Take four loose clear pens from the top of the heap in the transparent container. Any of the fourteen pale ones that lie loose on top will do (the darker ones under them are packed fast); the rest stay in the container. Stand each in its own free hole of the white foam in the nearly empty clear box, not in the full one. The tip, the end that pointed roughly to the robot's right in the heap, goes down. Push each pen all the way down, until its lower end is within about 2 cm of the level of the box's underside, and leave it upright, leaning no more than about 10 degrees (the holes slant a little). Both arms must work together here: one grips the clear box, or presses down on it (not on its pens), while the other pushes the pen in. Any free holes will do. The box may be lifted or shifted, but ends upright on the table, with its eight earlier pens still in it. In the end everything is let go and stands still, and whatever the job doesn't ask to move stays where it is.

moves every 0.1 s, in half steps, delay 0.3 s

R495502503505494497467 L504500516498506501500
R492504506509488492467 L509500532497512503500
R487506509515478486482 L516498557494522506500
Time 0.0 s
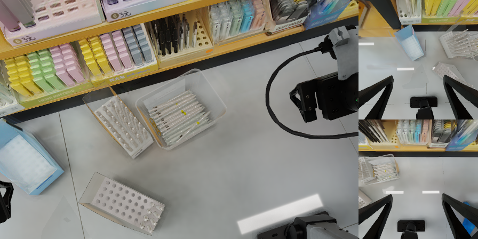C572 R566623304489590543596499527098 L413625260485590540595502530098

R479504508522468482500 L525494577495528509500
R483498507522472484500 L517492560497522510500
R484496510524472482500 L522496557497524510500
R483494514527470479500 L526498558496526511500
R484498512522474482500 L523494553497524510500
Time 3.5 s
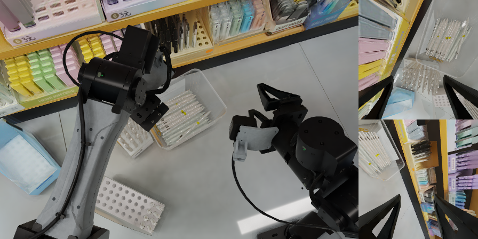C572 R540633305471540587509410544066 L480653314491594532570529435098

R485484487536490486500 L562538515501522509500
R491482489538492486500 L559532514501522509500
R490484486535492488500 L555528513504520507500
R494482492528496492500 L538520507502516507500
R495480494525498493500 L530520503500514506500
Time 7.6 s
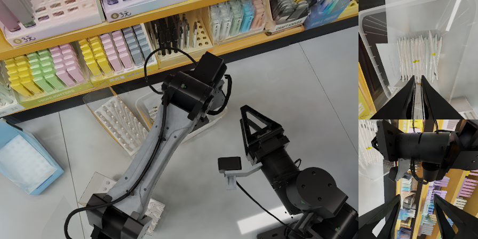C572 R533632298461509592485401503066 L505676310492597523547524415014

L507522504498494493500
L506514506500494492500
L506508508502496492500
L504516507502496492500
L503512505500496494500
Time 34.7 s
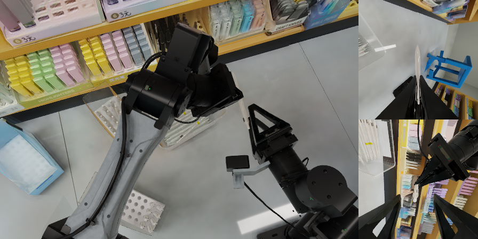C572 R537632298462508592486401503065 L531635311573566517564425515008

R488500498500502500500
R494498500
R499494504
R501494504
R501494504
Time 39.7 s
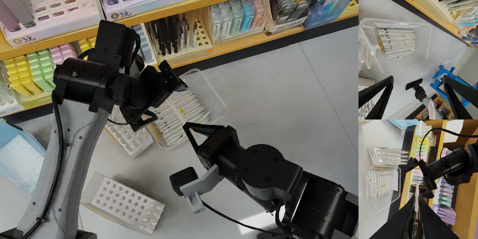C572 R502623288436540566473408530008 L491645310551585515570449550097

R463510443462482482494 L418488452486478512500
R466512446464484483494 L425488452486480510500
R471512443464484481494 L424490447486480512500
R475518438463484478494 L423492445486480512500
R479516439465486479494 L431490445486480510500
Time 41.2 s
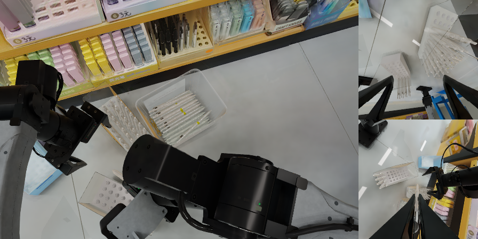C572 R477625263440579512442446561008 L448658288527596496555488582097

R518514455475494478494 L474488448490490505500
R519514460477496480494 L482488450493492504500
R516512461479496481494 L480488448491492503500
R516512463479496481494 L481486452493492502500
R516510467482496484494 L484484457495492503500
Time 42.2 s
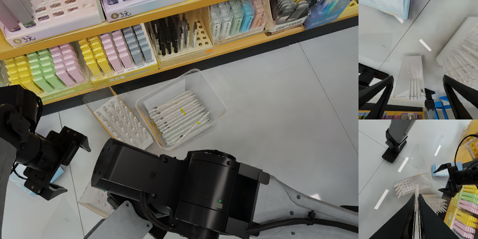C572 R475627253450586491433469568008 L438664275523596486547502588097

R517508478489498488494 L496480472
R516506482491498489494 L499478475
R515508484493498489494 L499478475
R515508484493498489494 L499478475
R515506484492498491494 L499478475
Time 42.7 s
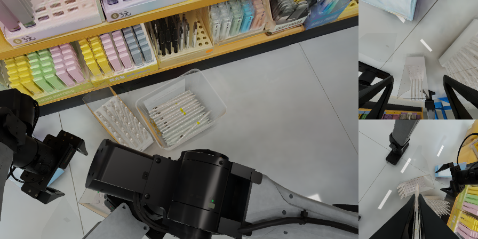C572 R475627252452587488433473568008 L436664273523596484546504589097

R512506487494498492494 L501480477
R509504490495498494494 L501488484
R506502495 L502496492
R503502497 L501502498
hold
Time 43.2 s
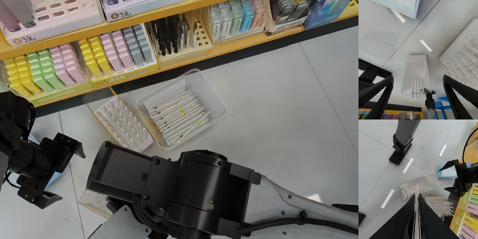C572 R477628250455588485431477569008 L436661271523596485545503589097

L499504502
L499504502
L499504502
L499504502
L499504502
L499504502
L499502504
L499502504
R496514505501500498494 L502516501494500486500
R495526509501498496494 L507532498488500471500
R490556512501498490494 L517542493483500466500
R485576514501498484494 L529540488485504466500
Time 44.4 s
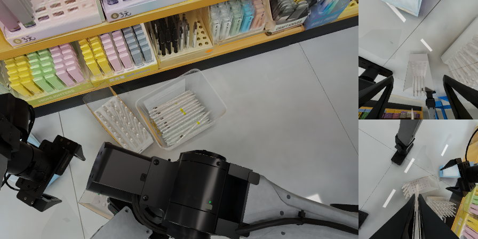C572 R477628249456588484431478569008 L436661270523596484545504589097

R485568514500498485494 L533522489491506474500
R483564514500498487494 L539510489499506483500
R488554513501500490494 L541508490502504488500
R490550512503500490494 L544510486502504492500
R493542510503500490494 L537498497506504494500
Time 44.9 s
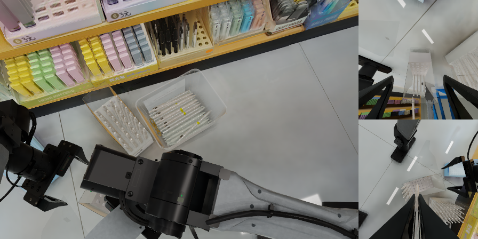C572 R475639250463591482429485568008 L438669268537590476543506590097

R495538511503500490494 L534490500509502497500
R497534510503500490494 L529486501509500497500
R500534508503500490494 L528488496507500498500
R500534508503500490494 L528488498507500498500
R501534509503500490494 L528490498507500498500
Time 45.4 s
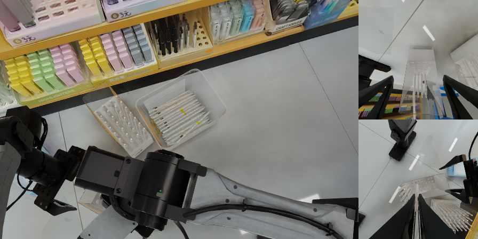C572 R473645251467592481428488568008 L442672265539588473545507589097

R500534506503500490494 L528490498507500496500
R502534507503500490494 L526490497506500495500
R502528507504500493494 L521488500506500495500
R504522507504500493494 L518488501505500497500
R505518506504500493494 L516488503507502498500
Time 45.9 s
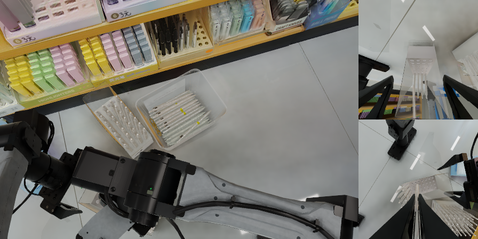C572 R472648251469593481428490568008 L445673264539588474545507589097

R506516506504500493494 L514488502507502498500
R506514506504500495494 L512486502505502497500
R506514506504500495494 L512486502505502497500
R506512506504500495494 L510488501
R505510504 L508490500
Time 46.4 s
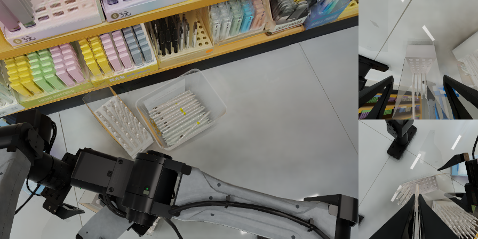C572 R471649251470593481428490568008 L446673264539588474545506589097

R503506503 L504494499
R502504501
hold
hold
hold
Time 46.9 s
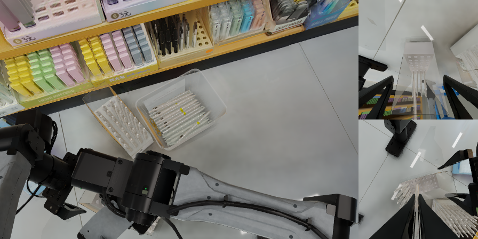C572 R472651252471594483428490568008 L448671264540588476545504589097

R501502490 L501500502500500500476
R501504482498498499494 L501500502500500500476
R501510484 L501500504500500500486
R497508491498500499494
R496504499
R494504500500502500494
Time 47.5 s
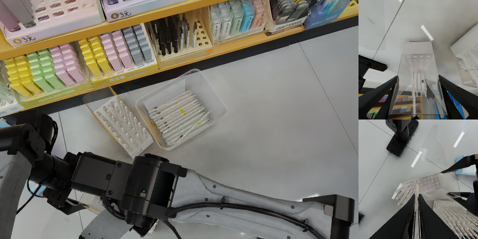C572 R473653250474595482426492567008 L448671264540588476545504589076

R494510500
R494514500499502496494
R494516500
R494510500
R496500501
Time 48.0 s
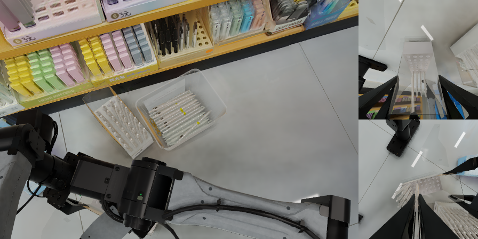C572 R472655250474595482426492567008 L448671264540589476545504589076

R496496501
R498494501
R498494499
R498494499
R498494499
R498496499
R498496499
R498496499
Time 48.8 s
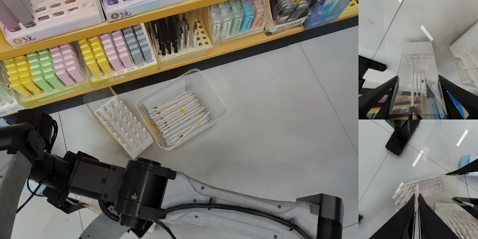C572 R471657250476595482426494567008 L448671265540589476545503589076

R498496499
R500496500
R499496502
R499496502
R497498503 L501500498500500500494
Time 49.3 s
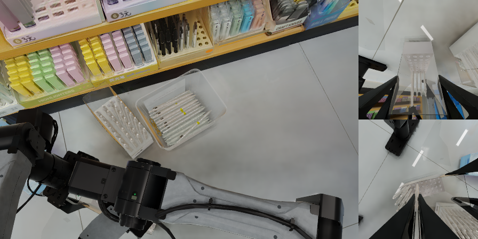C572 R471657250475595482426494567008 L448671265540589476545504589076

R494500506501498498494 L501500498500500500494
R492508506 L501500498500500500494
R492516506499498496494 L501500498500500500504
R499528504499498491494
R496534505499498491494
R497542503499498491494
R499546504
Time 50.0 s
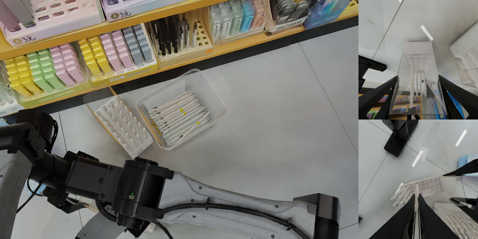C572 R470657250476595482426494567008 L448671265540589476545504589076

R499550504
R501542504
R499536504
R499532504
R501536504
